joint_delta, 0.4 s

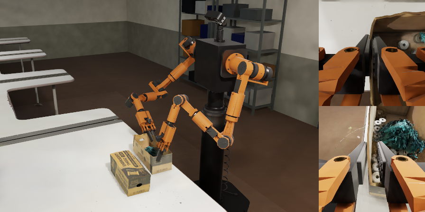R joints 137 -81 -127 -61 84 79 -79, 428 28 82, -10 81 -58, 98 19 9, 13. L joints -106 -84 136 -119 -1 113 -52, 483 274 92, 34 2 -94, 9 -100 1, 3. Camera 987 1676 926, -32 -88 -34, -94 34 0

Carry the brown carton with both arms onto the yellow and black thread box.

R500500499500501500501487 L500500500500499499499498
